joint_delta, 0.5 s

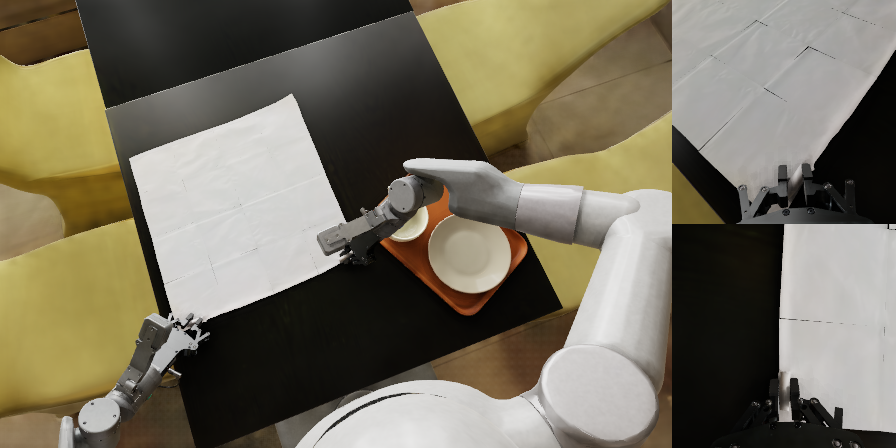R joints 60 50 -92 -95 26 18 47, 348 -88 21, -7 52 -85, 99 13 0, 9. L joints 31 46 -6 -104 -18 13 -42, 336 256 29, 53 -58 -62, -74 -67 -1, 14. Camera 157 15 1009, 26 -10 -96, -37 -93 0

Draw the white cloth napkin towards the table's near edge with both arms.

R441582512357475545445491 L663482420432508444511486
